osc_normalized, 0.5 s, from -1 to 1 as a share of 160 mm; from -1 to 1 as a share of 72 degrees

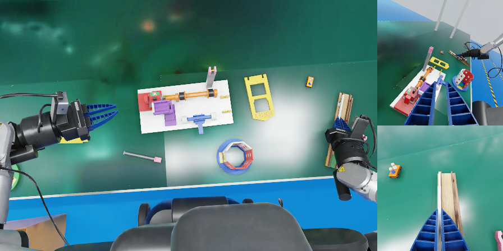R 325 -535 33, 74 -24 -63, -32 -95 -1, 5. L 359 223 280, 26 -95 -19, -86 -32 40, 17. Camera 184 21 1071, 15 -1 -99, -6 -100 0

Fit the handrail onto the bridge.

[-0.014, 0.006, 0.004, 0.003, -0.002, 0.000, 0.97, 0.000, 0.000, 0.000, 0.000, 0.000, 0.000, 0.70]
